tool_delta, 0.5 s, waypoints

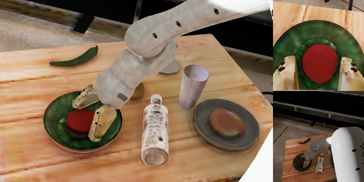R -45 664 603, -54 79 -29, -48 0 88, 102. Camera 704, 9 67 74, 99 -13 0

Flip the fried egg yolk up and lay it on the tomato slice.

R533501458500500500507
